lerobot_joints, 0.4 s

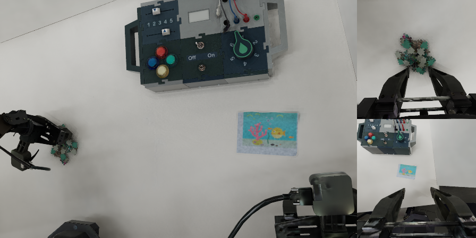R joints 14 -49 57 -6 51 9, 212 -258 247, 50 7 -86, 13 -99 -1, 68. L joints 22 25 30 -6 38 -134, 318 412 15, -5 -8 -100, 34 94 -9, 51. Camera 292 -200 859, 7 29 -95, 2 -96 -29
{"right_j1.pos": 13.6, "right_j2.pos": -48.9, "right_j3.pos": 57.4, "right_j4.pos": -5.6, "right_j5.pos": 50.9, "right_j6.pos": 8.9, "right_grip.pos": 100, "left_j1.pos": 22.4, "left_j2.pos": 24.7, "left_j3.pos": 30.3, "left_j4.pos": -6.0, "left_j5.pos": 38.5, "left_j6.pos": -134.0, "left_grip.pos": 75}

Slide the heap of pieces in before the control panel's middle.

{"right_j1.pos": 13.6, "right_j2.pos": -48.9, "right_j3.pos": 57.4, "right_j4.pos": -5.6, "right_j5.pos": 51.0, "right_j6.pos": 8.9, "right_grip.pos": 100, "left_j1.pos": 22.7, "left_j2.pos": 24.7, "left_j3.pos": 30.3, "left_j4.pos": -6.6, "left_j5.pos": 38.5, "left_j6.pos": -133.0, "left_grip.pos": 70}
